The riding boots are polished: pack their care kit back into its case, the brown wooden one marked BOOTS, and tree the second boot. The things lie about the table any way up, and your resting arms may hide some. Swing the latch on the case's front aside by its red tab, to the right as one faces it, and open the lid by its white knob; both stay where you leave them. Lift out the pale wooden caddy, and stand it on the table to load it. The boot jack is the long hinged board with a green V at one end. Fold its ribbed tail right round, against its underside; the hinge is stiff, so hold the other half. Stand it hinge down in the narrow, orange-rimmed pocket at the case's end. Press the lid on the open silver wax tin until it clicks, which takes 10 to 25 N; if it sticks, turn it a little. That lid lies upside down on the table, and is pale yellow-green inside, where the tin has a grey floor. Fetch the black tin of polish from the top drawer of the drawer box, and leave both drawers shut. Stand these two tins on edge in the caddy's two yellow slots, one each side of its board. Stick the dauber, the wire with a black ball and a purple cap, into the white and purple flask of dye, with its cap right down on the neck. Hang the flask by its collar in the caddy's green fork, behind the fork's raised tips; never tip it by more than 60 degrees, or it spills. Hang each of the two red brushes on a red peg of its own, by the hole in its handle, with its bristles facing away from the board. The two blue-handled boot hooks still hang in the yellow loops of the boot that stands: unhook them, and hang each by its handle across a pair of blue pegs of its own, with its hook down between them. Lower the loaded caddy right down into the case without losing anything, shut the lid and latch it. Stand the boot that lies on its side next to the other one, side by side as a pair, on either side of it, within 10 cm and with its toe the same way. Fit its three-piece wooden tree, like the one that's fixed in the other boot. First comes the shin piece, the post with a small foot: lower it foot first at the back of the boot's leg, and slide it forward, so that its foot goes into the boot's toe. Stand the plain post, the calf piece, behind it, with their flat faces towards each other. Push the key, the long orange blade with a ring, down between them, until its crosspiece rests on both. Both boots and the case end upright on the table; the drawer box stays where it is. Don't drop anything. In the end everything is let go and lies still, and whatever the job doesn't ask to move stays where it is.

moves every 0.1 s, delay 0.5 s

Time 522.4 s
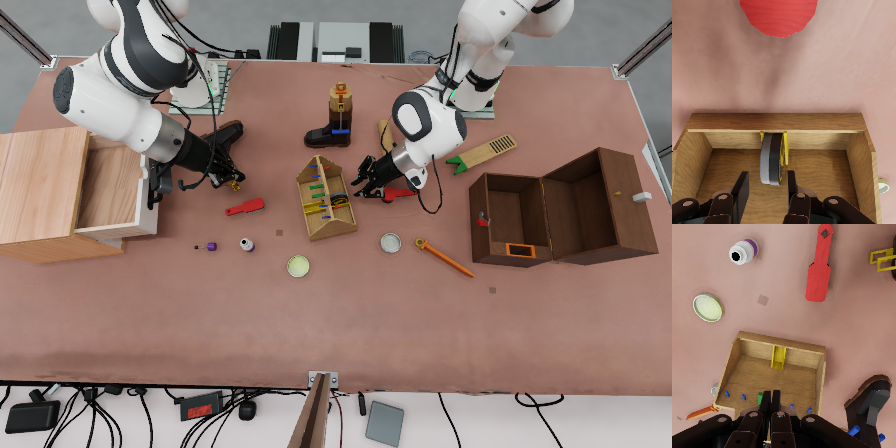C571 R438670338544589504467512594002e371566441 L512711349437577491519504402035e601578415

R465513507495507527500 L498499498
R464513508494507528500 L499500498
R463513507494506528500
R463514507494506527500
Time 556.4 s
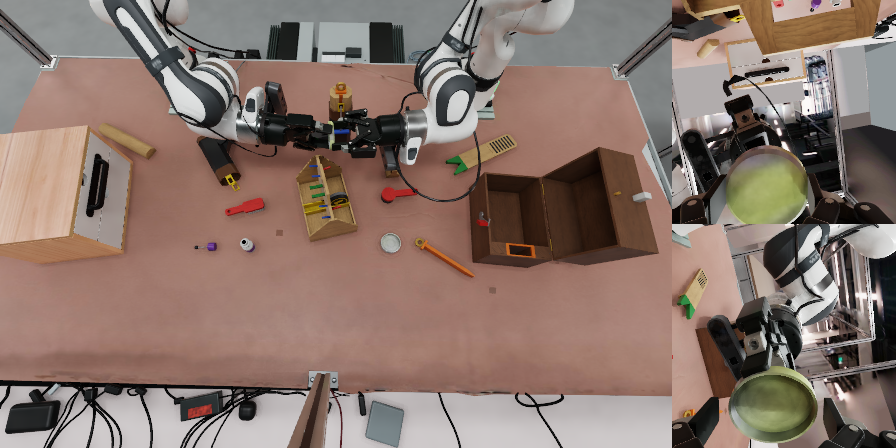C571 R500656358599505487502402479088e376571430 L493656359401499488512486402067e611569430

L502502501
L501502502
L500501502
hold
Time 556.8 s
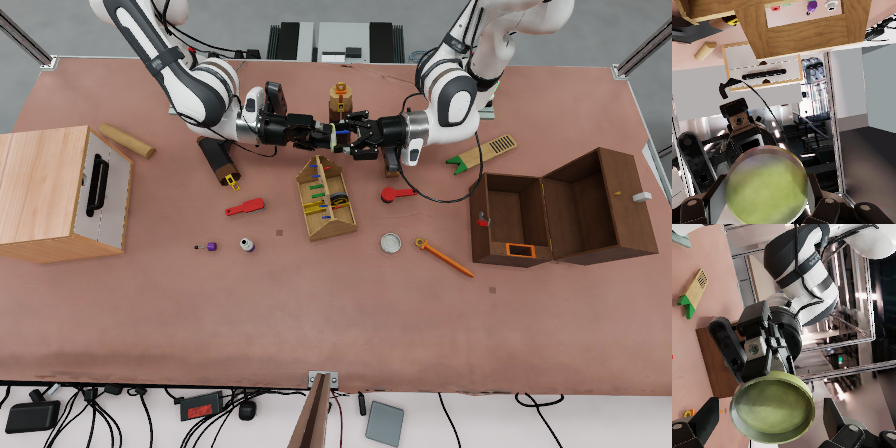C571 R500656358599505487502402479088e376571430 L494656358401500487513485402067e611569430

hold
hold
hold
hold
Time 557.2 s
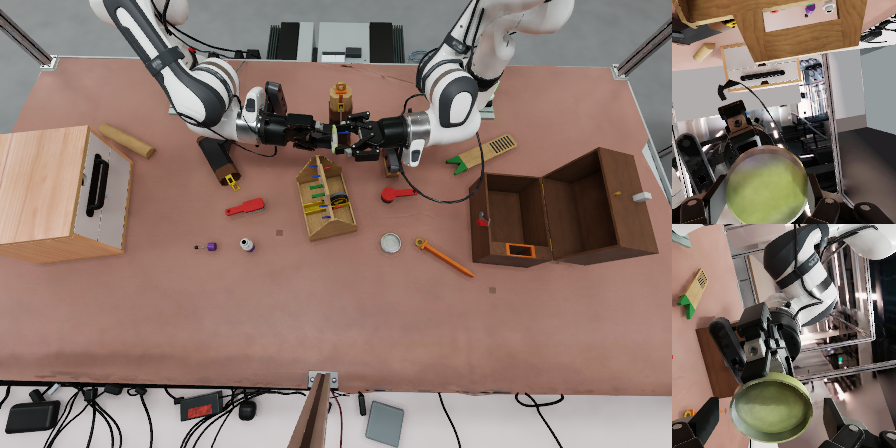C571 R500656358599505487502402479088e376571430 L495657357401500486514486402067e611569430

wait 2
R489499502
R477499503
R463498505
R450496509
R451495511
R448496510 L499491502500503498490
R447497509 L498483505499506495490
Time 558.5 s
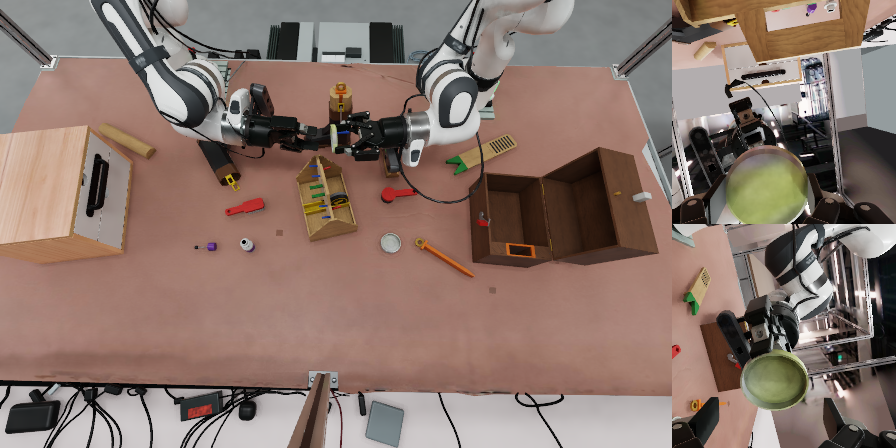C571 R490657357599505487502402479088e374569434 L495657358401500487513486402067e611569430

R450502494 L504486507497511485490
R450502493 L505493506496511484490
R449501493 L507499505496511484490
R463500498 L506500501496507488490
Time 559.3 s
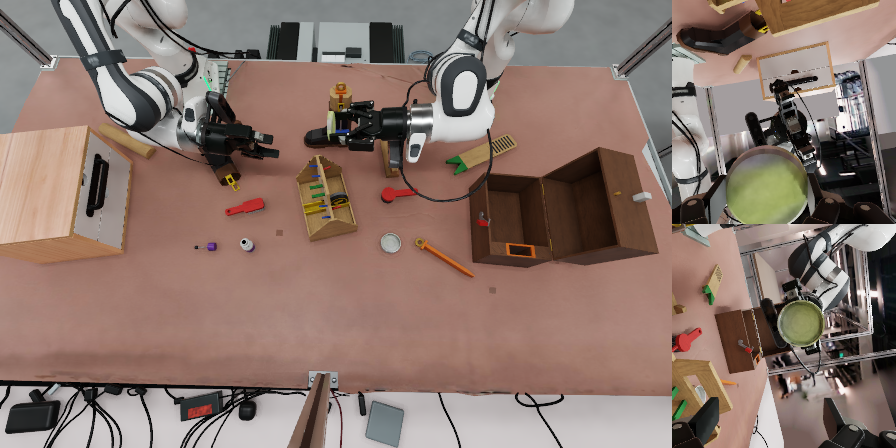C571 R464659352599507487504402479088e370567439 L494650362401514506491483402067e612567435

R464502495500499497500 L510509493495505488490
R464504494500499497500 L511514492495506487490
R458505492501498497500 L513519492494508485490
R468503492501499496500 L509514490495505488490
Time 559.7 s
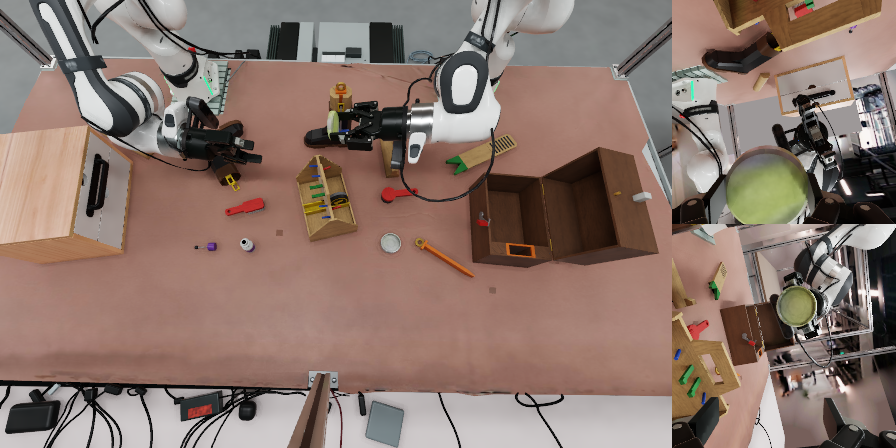C571 R453659349599507487505402480088e367567439 L495652364404524515480482404067e613567435

R466503489501499496500 L509516486495505488490
R465504487501498496500 L511520485494506487490
R459505486500498496500 L514524484493507485490
R468503488500498495500 L510518484495505489490
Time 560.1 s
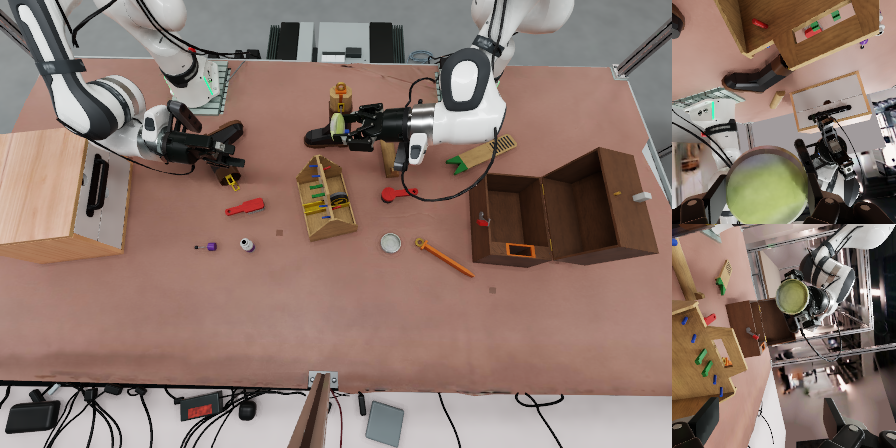C571 R443660347599508486505402480088e365567438 L498655365408533520472481406067e613567435

R466503487500499495500 L512521482494505487490
R465504487500498495500 L515526480492507485490
R469503489500498496500 L514525480492506486490
R470502489500498496500 L517528476491507485490
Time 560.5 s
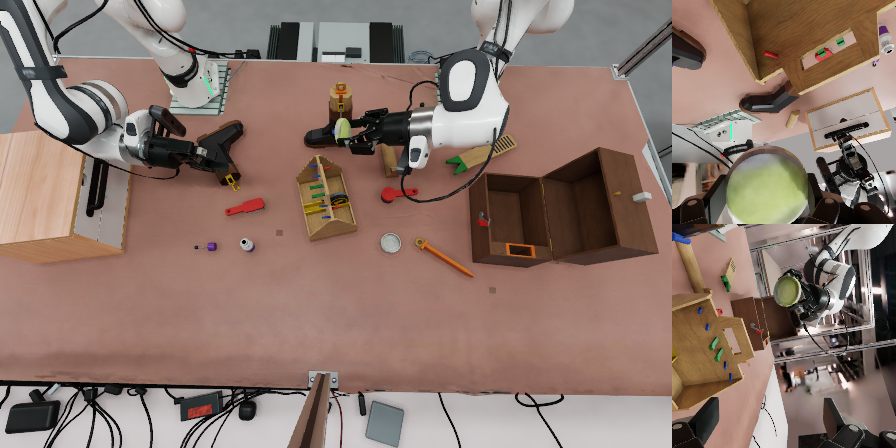C571 R432661344599509486506402480088e362567436 L501660365414544526463481409067e613567434

R474502491500498496500 L519532473489508483490
R482502494500498496500 L515526476491506485490
R489501497501498496500 L515527473490506485490
R495500500501498495500 L516529471489507484490
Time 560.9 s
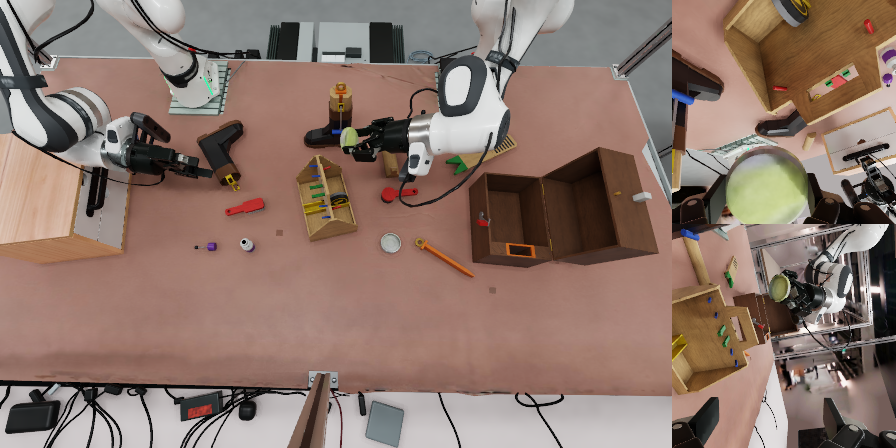C571 R420663340599509486506402480088e358569432 L507667363423557530453481414067e612568430

R498499502500498496500 L514526473489506486490
R499499502500498496500 L514527469488507485490
R498499502500498496500 L516529467487507484490
R498499502500498496500 L513524469488506486490
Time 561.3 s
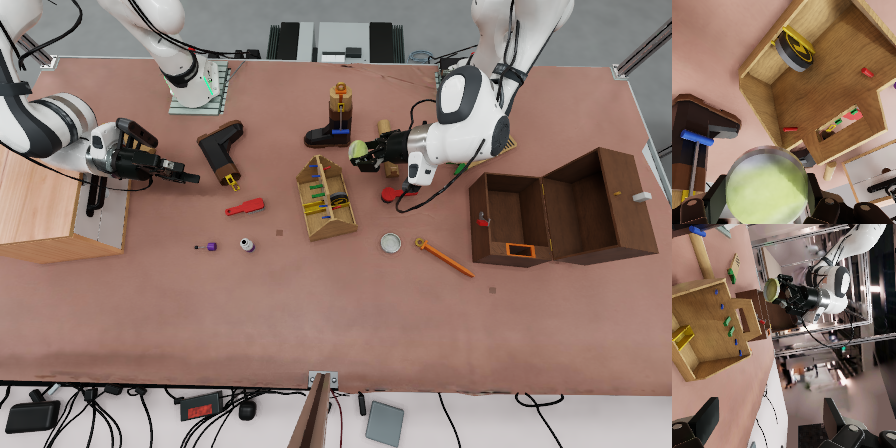C571 R413664337599509486506402480088e355570429 L513676359435569532443483420067e612570425

R498499501500499497500 L513525466488506486490
R498500500 L515527464487507485490
L513523466487506487490
L512525463486507487490
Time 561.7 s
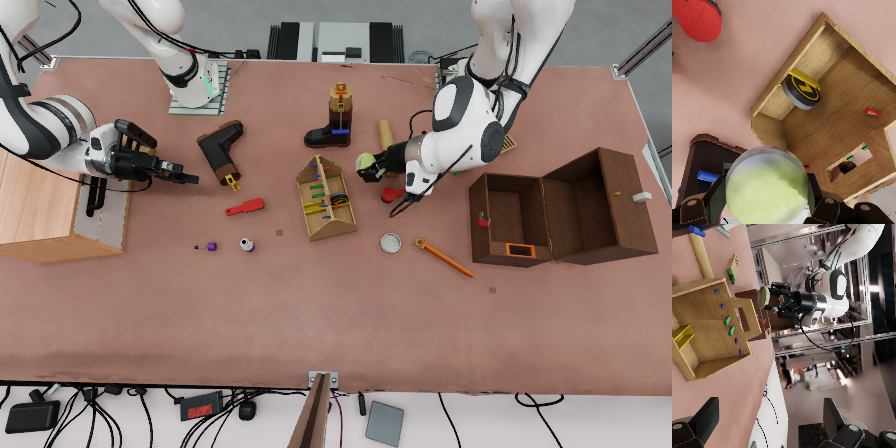C571 R413664336599508486505402479088e354571428 L520684354448580530434485426067e610572421

L512526460485507486490
L510522463487506487490
L509524461486506487490
L509526459485507487490
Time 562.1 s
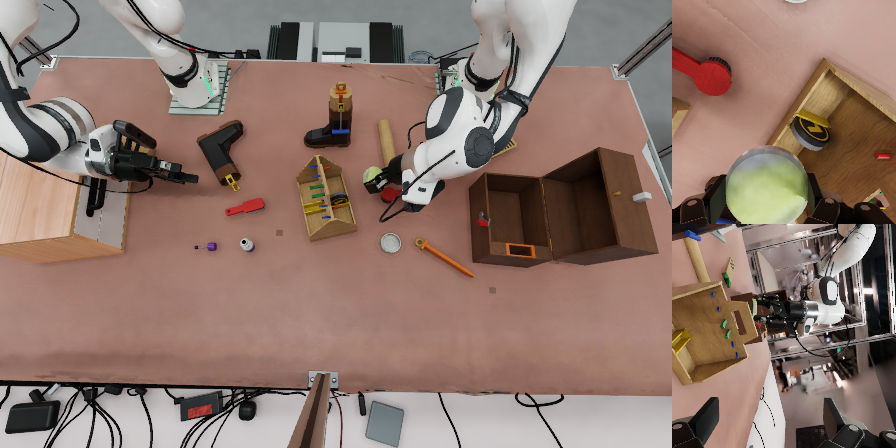C571 R412664337599506487503402479088e353571427 L526693347462589526427488433067e608575417

L507524461485507488490
L504523464487506489490
L501521468488505491490
L500518470489505492490
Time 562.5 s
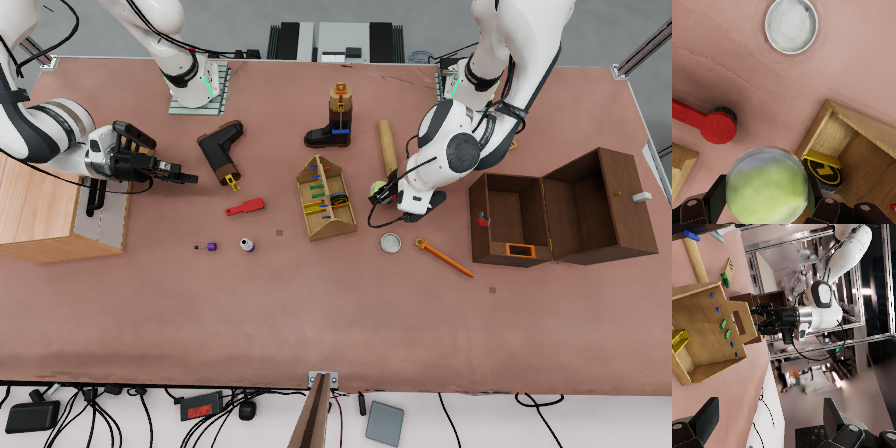C571 R412664337599505487502402479088e353571427 L532701340475595520420492440067e606578413

L499515472489504494490
L498512475490503495490
L497508477491503496490
L496506480492502496490
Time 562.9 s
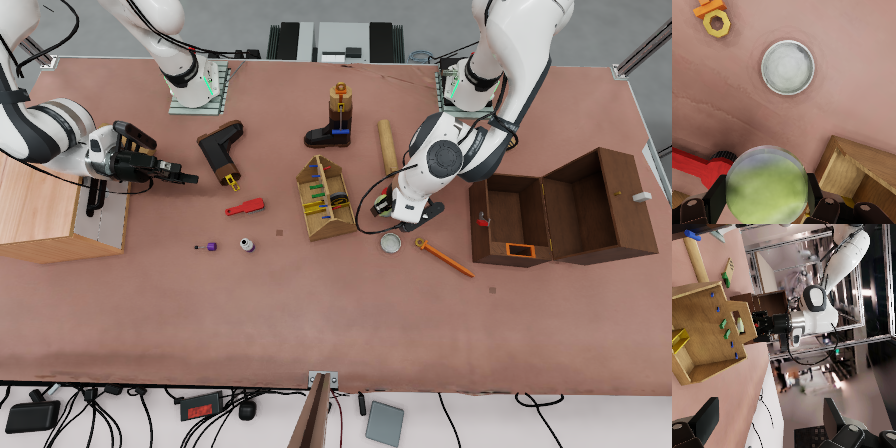C571 R412664337599505487502402479088e353571427 L536709333487598512416496446067e602582410

L496505480492502496490
L496504481492502496490
L495505481492502497490
L495504482492502497490
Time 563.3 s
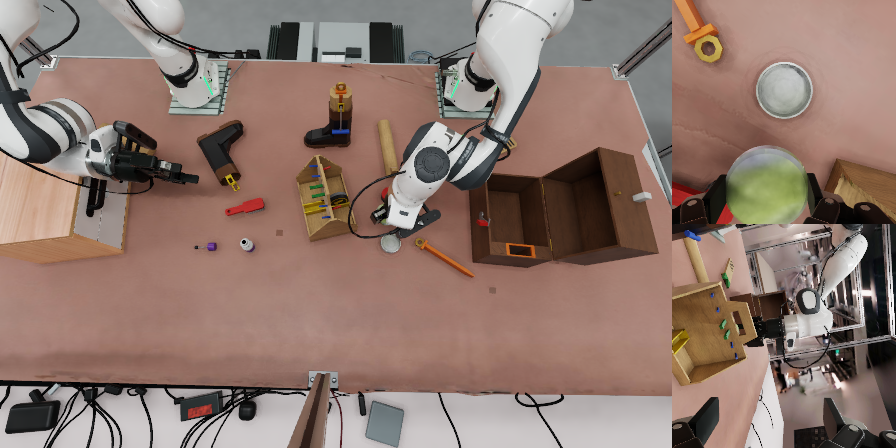C571 R412664337599505487502402480088e353571427 L537714329493599508414498450067e600585407

L495502483493501498490
L494499484494501498490
L494497485494501499490
L494496486494501499490
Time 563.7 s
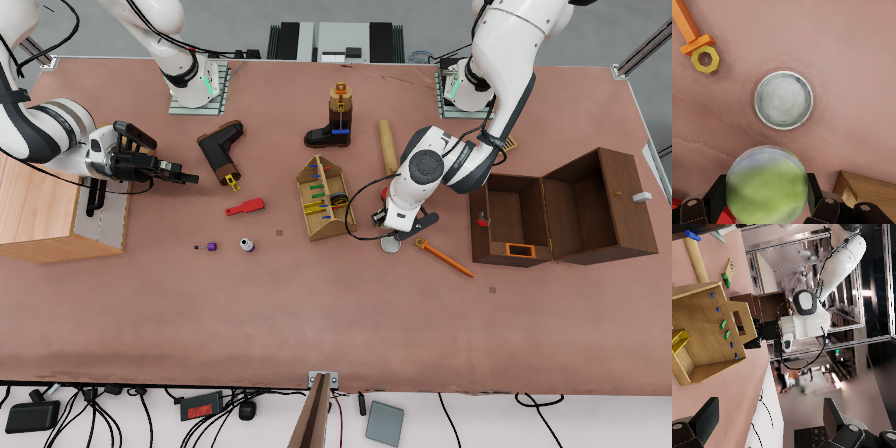C571 R412664337599505487502402480088e353571427 L538717327496600505413499452067e598586406

L494496486494501499490
L495496487494501499490
L495496489495500499490
L496498493497500499490
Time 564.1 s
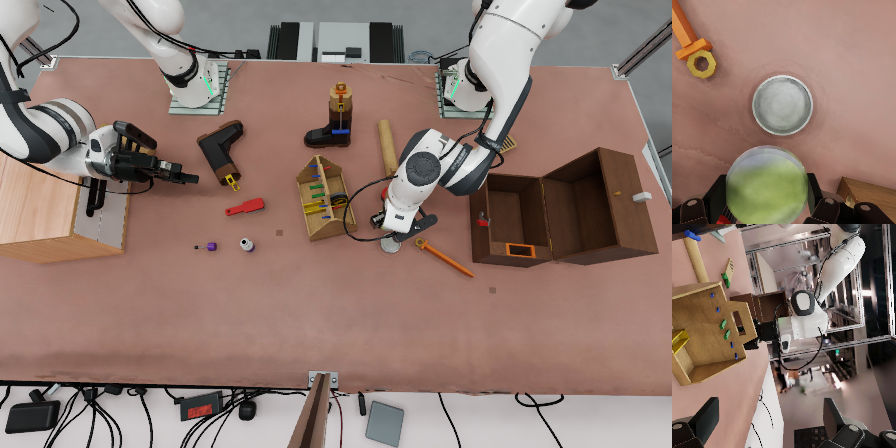C571 R412664337599505487502402480088e353571427 L538719326497600504412500452067e597587405

L498499496
hold
hold
hold
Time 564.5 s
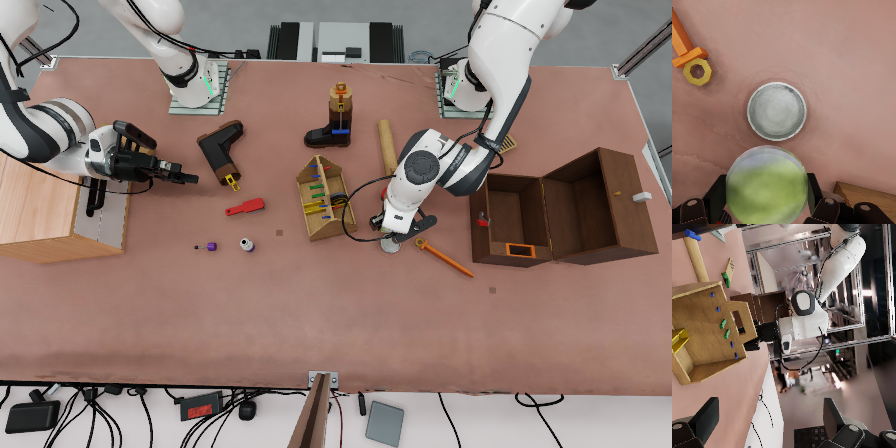C571 R412663337599505487503402480088e353571427 L538718324498600501412498453067e597587405

hold
hold
hold
L505505492
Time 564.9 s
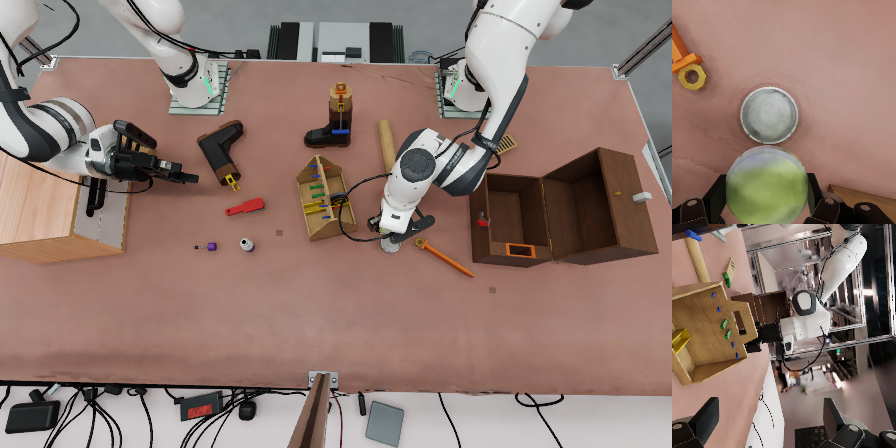C571 R412664337599506487503402480088e353571427 L536718323498600499412498453067e596588405

L510510482
L509510483
L510513479
L509513480
L509512480
L508510482500503501490
L506508486500503501490
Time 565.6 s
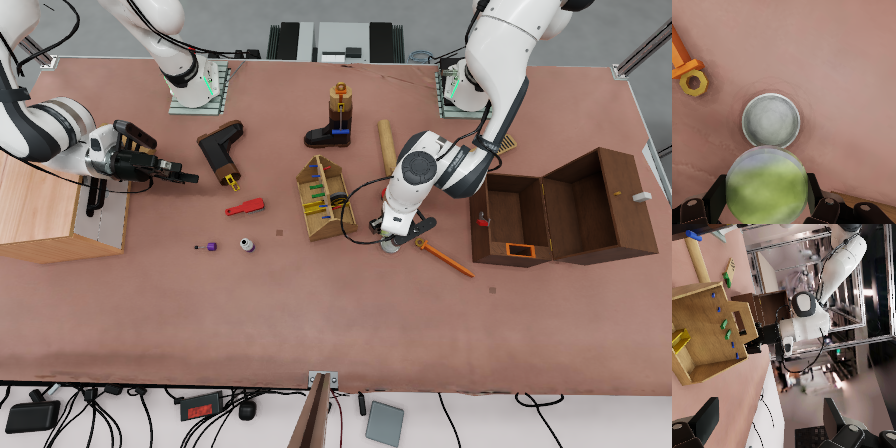C571 R412664337599506487503402480088e353571427 L538719321499600499412498452067e596588405

L504508490500503501490
L502508494
L502509496
L502510497
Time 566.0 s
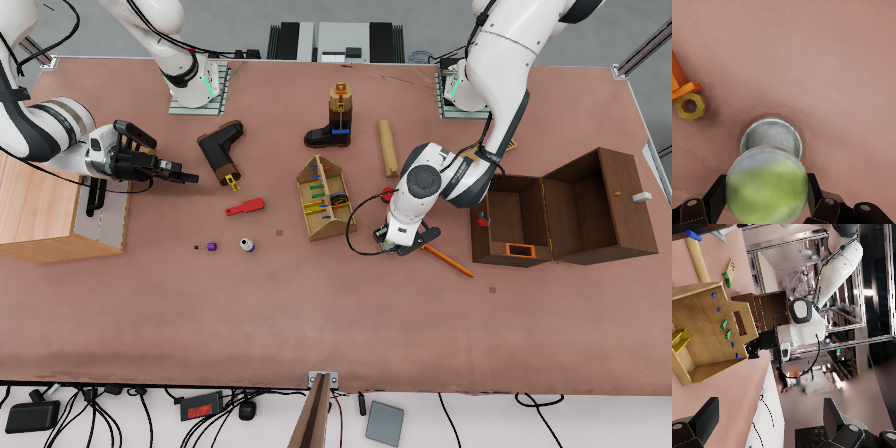C571 R412664337599506487503402480088e353571427 L541722316499600499413499451067e596592401

L502510497
L502508497
L502505497
L501502497
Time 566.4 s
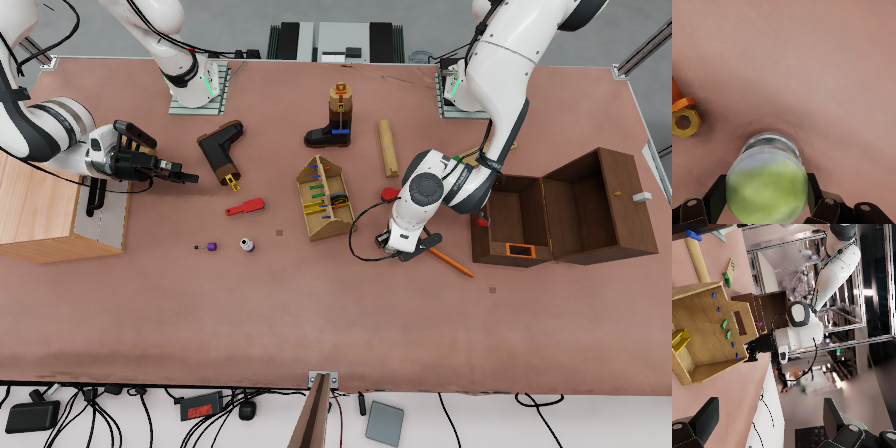C571 R412664337599506487503402480088e353571427 L542725312499600498413498451067e596595399

L501500498
L502500498
hold
hold
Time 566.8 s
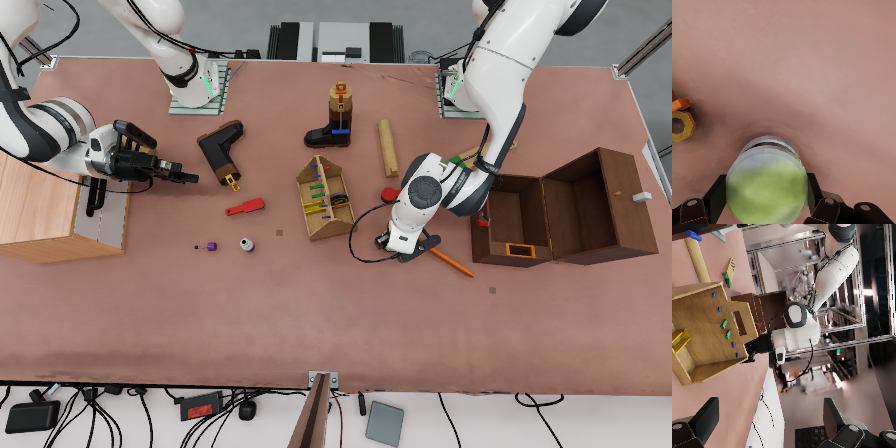C571 R412664337599506487503402480088e353571427 L542728312499600498413498451067e595596398

hold
L498500502
L497500502
L497500502
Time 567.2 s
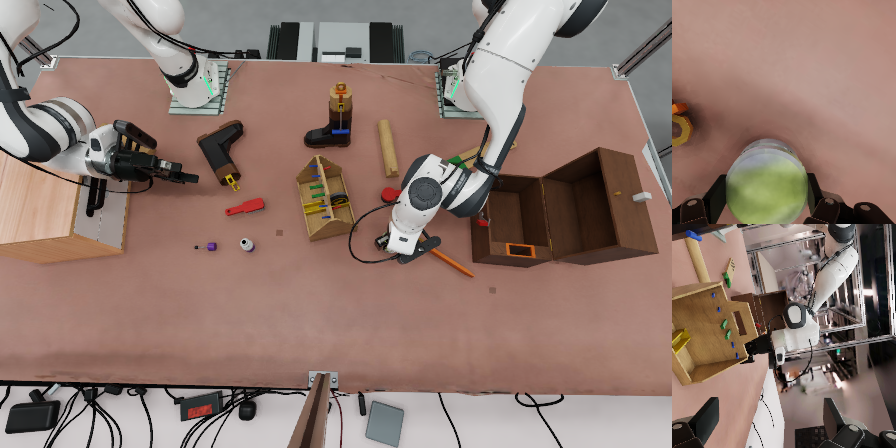C571 R412664337599506487503402480088e353571427 L542728311499600498412498452067e595596398

hold
hold
hold
hold
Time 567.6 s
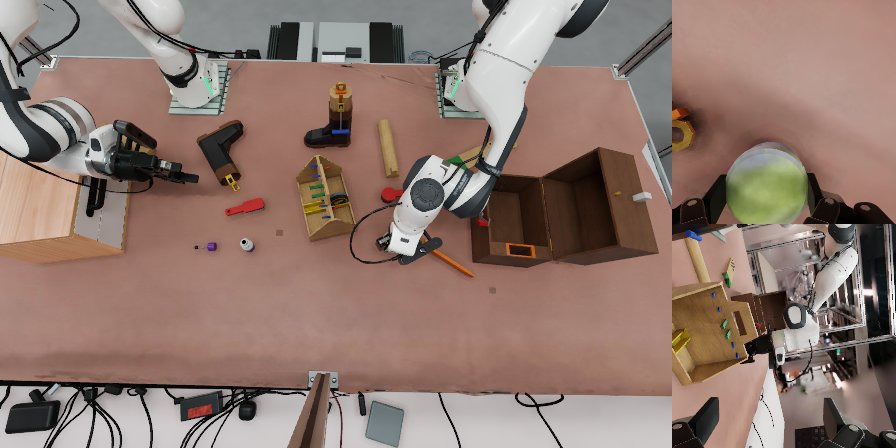C571 R412664337599506487503402480088e353571427 L543728311499600498412498453067e596596397

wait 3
L500503500
L500506500
L500507500
L500506500
L499504499
L499501499
hold
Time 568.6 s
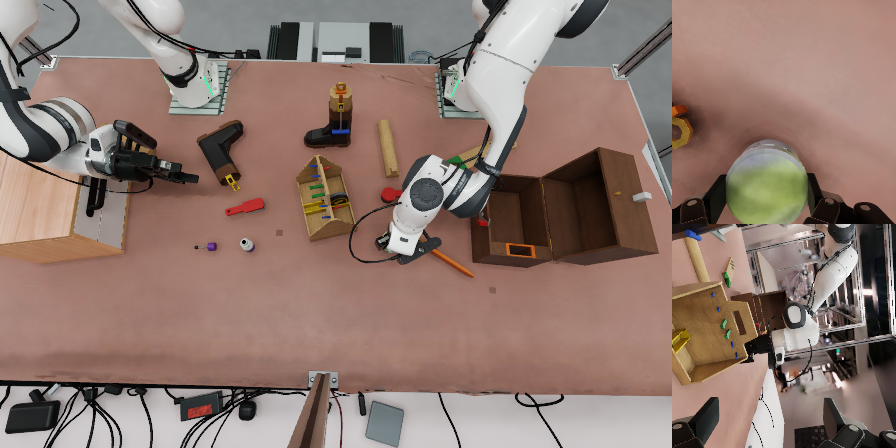C571 R412664337599506487503402480088e353571427 L543728311498600498411498453067e596596397

hold
hold
L499503499
L500507499
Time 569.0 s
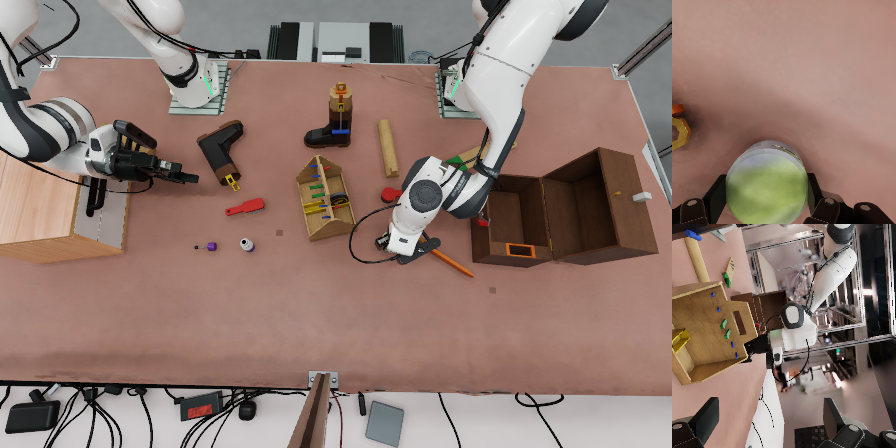C571 R412664337599506487503402480088e353571427 L543730312499600499412498453067e595597397

L500510499500499500490
L500512500500498500490
L500511500500496500490
L500509499500494500490
L500509500500493500490
L500510500500492500490
L500512500500492500490
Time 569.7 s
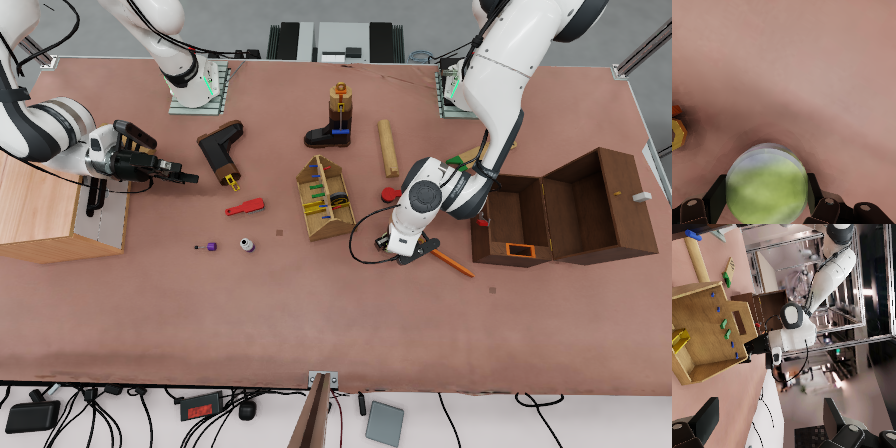C571 R412664337599506487503402480088e353571427 L543732311498600499412498453067e595598396

L500513500500492500490
L500514500500491500490
L500515500500491500490
L500516500500491500490
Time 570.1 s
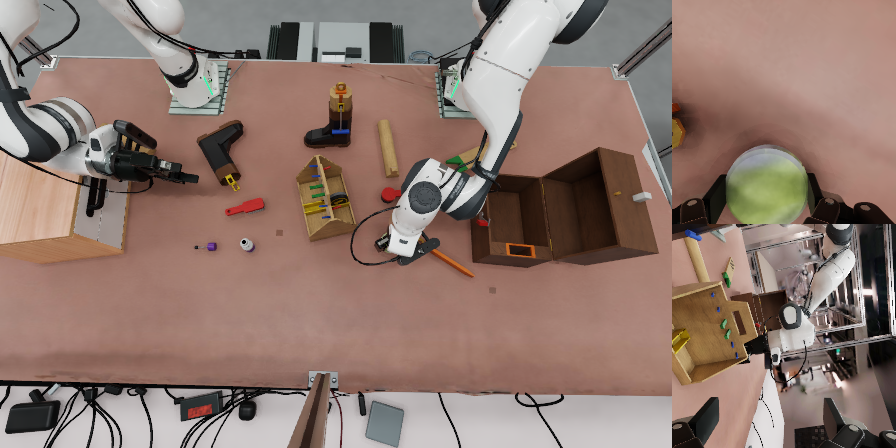C571 R412664337599506487503402480088e353571427 L543732311498600498413498450067e595599396

L500518500500491500490
L500519500500491500490
L500520500500492500490
L500519500500494500490
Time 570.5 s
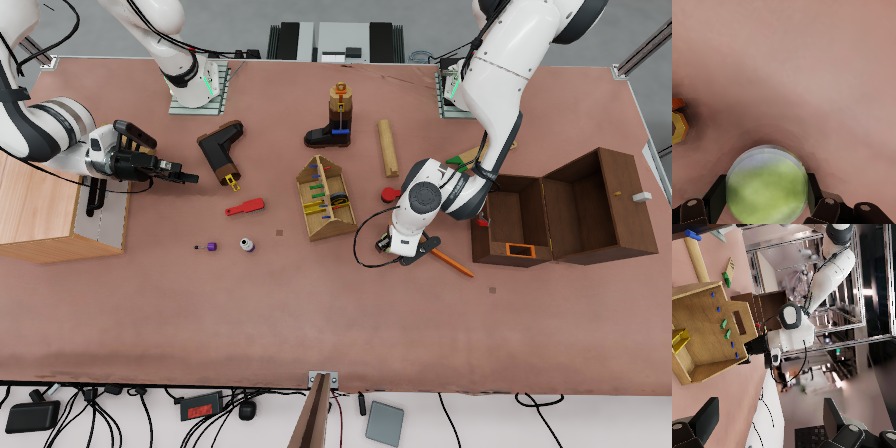C571 R412664337599506487503402479088e353571427 L543732311498600498416498446067e595599396

L500516500500495499490
L500516500500496499490
L500516500500497499490
L500516500
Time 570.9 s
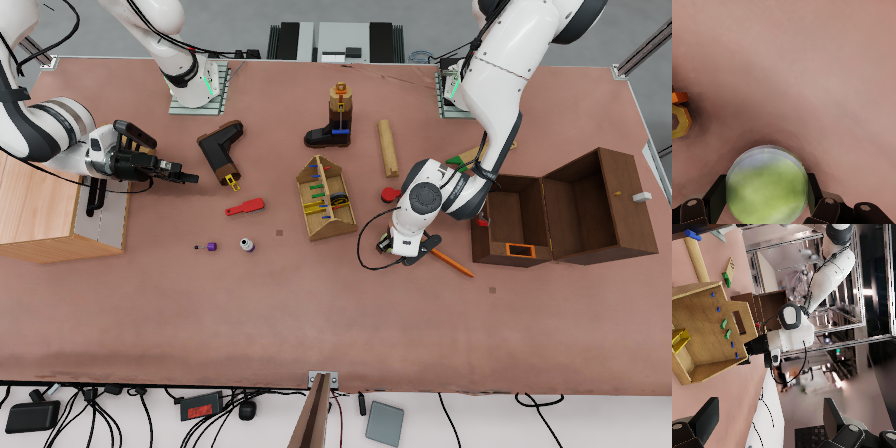C571 R412664337599506487503402479088e353571427 L543733311498600499420497440067e595599396

L500516500
L500516500
L500516500
L500516500
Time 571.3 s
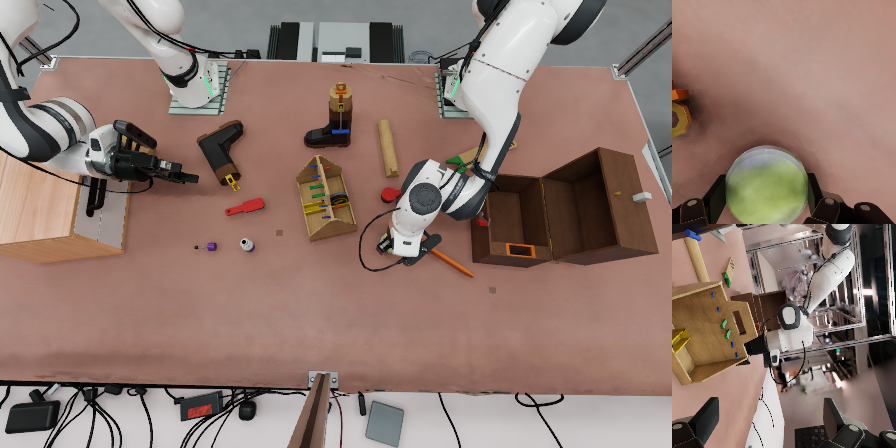C571 R412664337599506487503402479088e353571427 L543733311498600499422497438067e594599396

L500516500
L500516500
L500516500
L500516500
R509492501498500500500 L500506500
R518484502495500501500 L500496500
R535472506491501503500 L500485500
R549464511486502505500 L500473500
R554466518484502506500 L499464502
R553472526484502507500 L500458506501497499490
R546479530485502507500 L500455509501497499490
R530487525488502506500 L501464511501497499490
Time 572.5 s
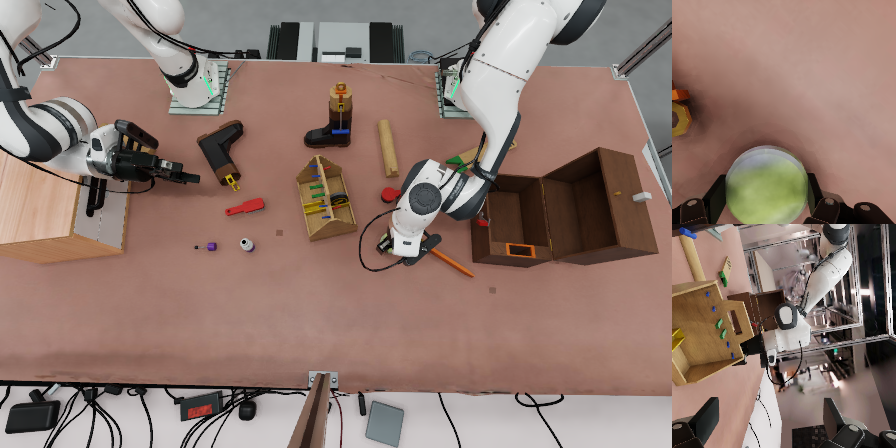C571 R415661336599504486501402481088e354571428 L543733311498600498422497437067e594599396

R527491526488503505460 L501462514501496499490
R528492526487503504460 L500460516501496499490
R534492529485503504460 L500455517501495499490
R528494526488502504471 L501461517502496499490
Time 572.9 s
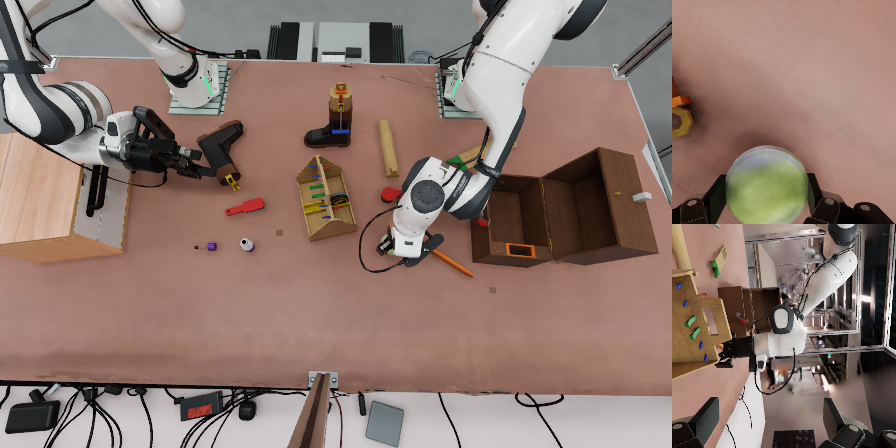C571 R431651337599505485504400493088e362567437 L542727309497600497422496437067e595597397

R526498529488502504486 L499458519502495500490
R523500530488503504495 L497455521501495500490
R525502532487503503500 L495451522501494500490
R518503527489502503500 L497460521501495500490
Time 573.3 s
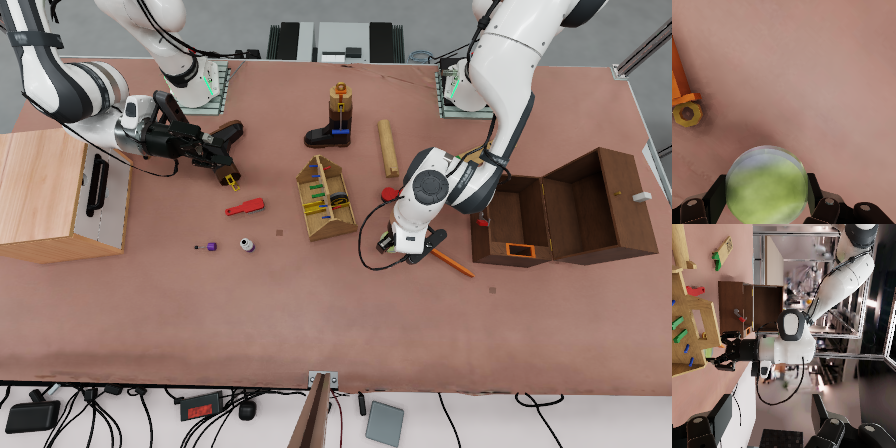C571 R439647342598507482507400501070e367565446 L540718308497600496423495436067e596593400

R514503524491501503500 L495459522501494500490
R509503520492501503500 L494458523501493500490
R509503518492502502500 L491454524500492501490
R506502516493501502500 L493463522501494500490
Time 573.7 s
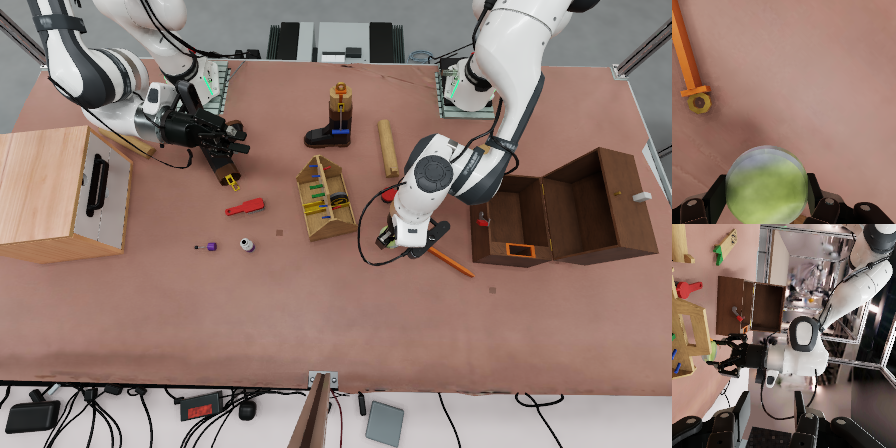C571 R450646349598507479509401512041e371564454 L538706309497600495425494434067e597588404

R504501513494501502500 L491462524500494501490
R500499509495501502500 L489462525500493501490
R499497507496501501500 L485459526500491501490
R499497507496500501500 L490466524501493500490
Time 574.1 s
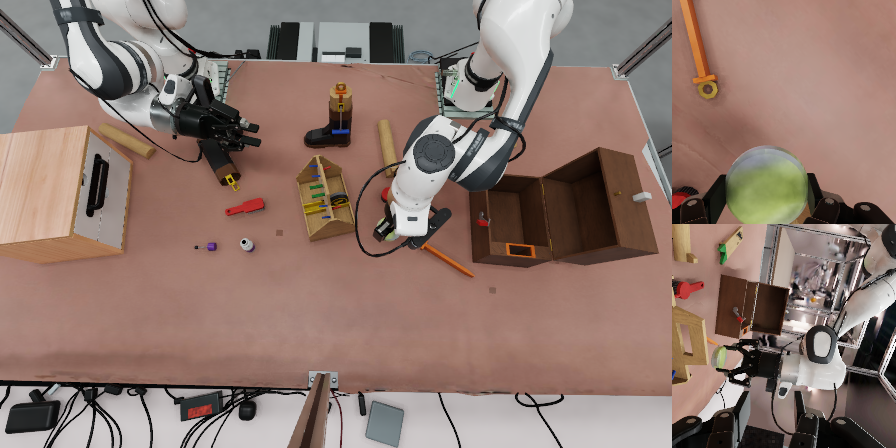C571 R455648354597507478511402518041e373564459 L534695312496600493428493431067e598584409

R499497507496500501500 L487466525500493501490
R499497507497500501500 L484465524500492501490
R499497505 L480463526499491501490
R498498502 L486469523500492500490
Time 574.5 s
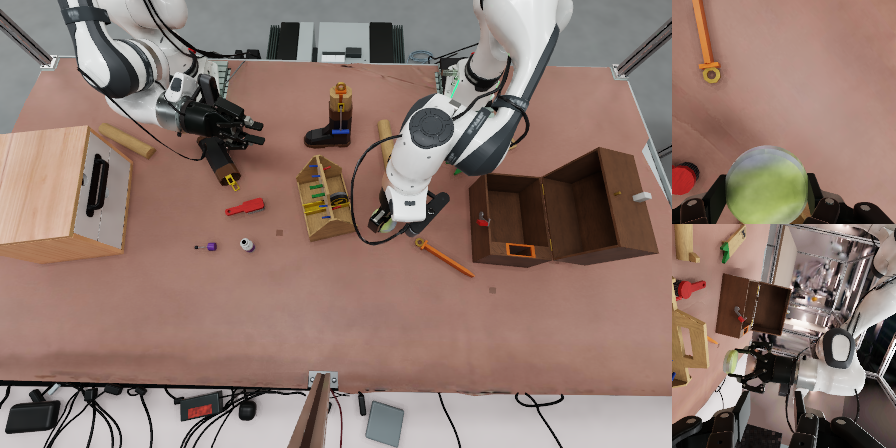C571 R457649356597507477512403520041e374564460 L529685315495599491432490428067e598580414

R498498500 L483469524500492500490
R499500498 L481470524499491501490
R500501498 L476468525498490501490
R501501498 L483474521499492500490
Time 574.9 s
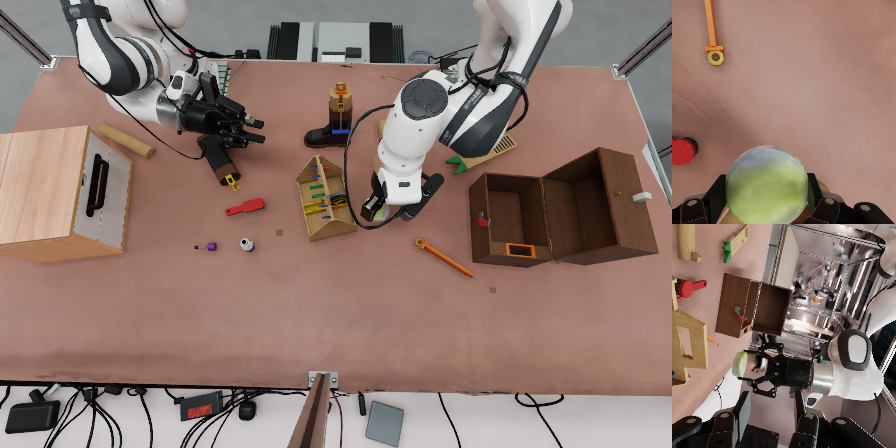C571 R457649357597507477513403523041e374564462 L523676319493599489436488424067e599578418

R501502499 L481474523499492500490
R501502499 L480475522498491500490
R501502499 L475474524497490500490
R501502499 L482478520497492499490
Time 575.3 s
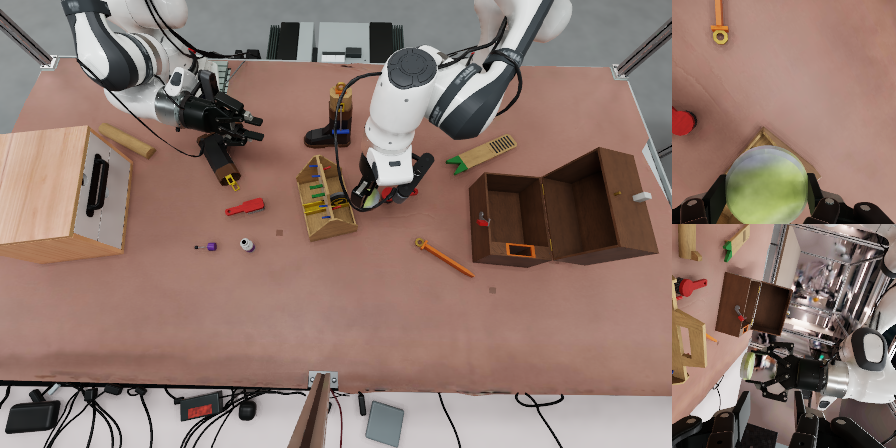C571 R456648358597507476513404524041e374564464 L515669325491599488443485419067e598576421

R501502499 L480479522497492499490
R501502499 L479480522497491499490
R501502499 L475479524497490500490
R501501499 L482482520497492499490
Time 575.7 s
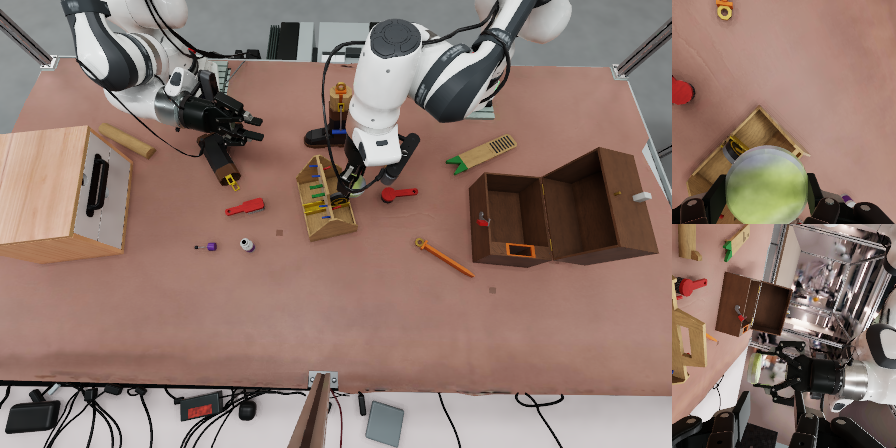C571 R456648358597507476513404524041e374564464 L506663330489598486450482415067e597575424

R501501499 L479484520497491499490
L477486521497490500490
L472486522497489500490
L478489517497492500490
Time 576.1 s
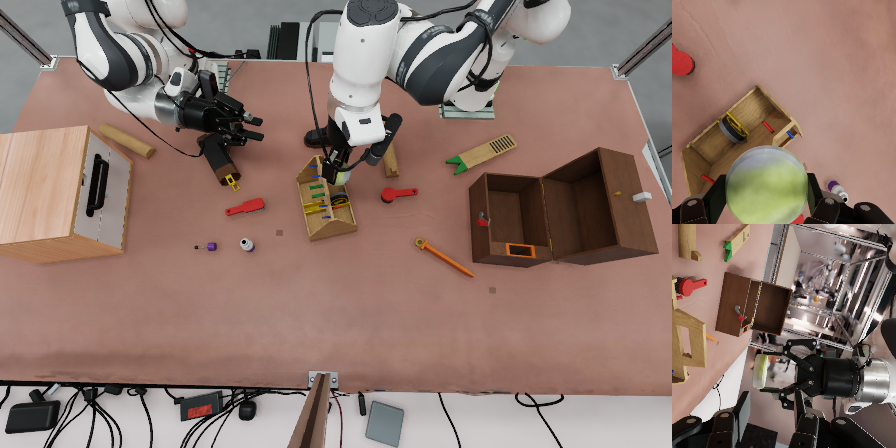C571 R456648358597507476513404524041e374564464 L497658336487598483457479412067e595575426

R501499498 L478492515497493499490
R501498498 L480495511497493499490
R501498498 L481497510497493499490
R501498498 L482497509497494499490
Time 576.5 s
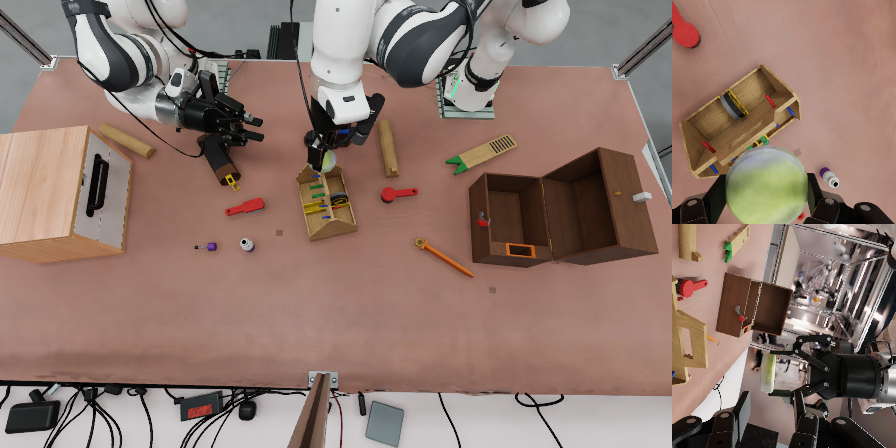C571 R456648358597507476513404523041e374564463 L489655342486597480465477409067e593575428

L485497508498495499490
L491496504498496498490
L494496502498497498490
L495497502498497498490
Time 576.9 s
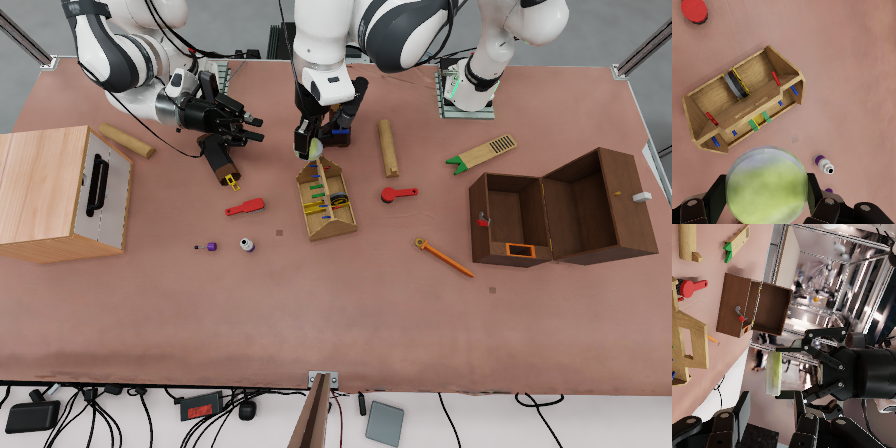C571 R456649358597507476513404523041e374564463 L481653348485596478471474408067e591576430

L495497503498497498490
L494497504498497498490
L494497504498497497490
L495497504497497497490
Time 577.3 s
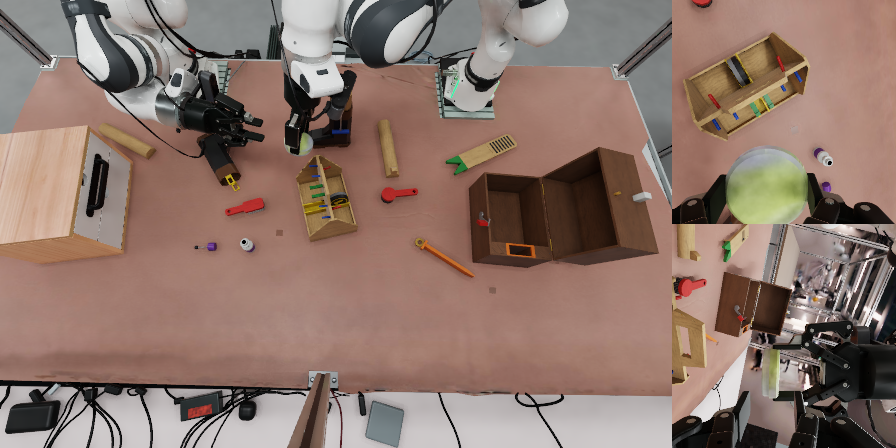C571 R457648357597507476513404523041e374564463 L476652351484596477475474407067e589577430

L497497502498497497490
L499497501498497497490
L502497499498498497490
L503497498498498497490
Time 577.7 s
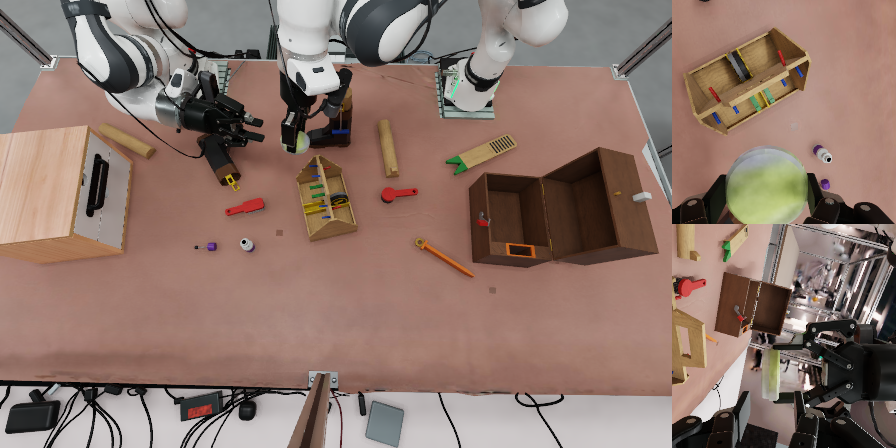C571 R457648357597507476513404523041e374564463 L474652352484596477476473407067e588577430

L503497499498498497490
L503497499498498497490
L502498499
hold
